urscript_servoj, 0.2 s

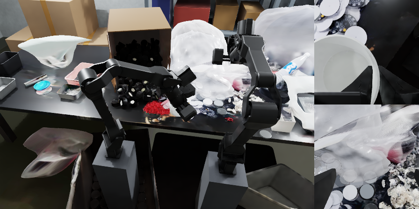R joints 1 70 74 -44 1 0, 354 -228 271, 75 -1 -66, 0 -100 2, 86. L joints -56 80 54 -36 -5 -1, 196 -39 102, 33 -34 -88, -80 -60 -7, 4. Camera -485 -30 714, 75 12 -65, 16 -99 0
servoj([0.0142, 1.2272, 1.2851, -0.7714, 0.0179, -0.0049]) # right
rq_move(0) # right
servoj([-0.9842, 1.3922, 0.9388, -0.6260, -0.0862, -0.0158]) # left
rq_move(243) # left

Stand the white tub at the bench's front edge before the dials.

servoj([-1.0463, 1.5932, 1.0975, -0.5840, -0.0992, -0.0388]) # left
rq_move(255) # left
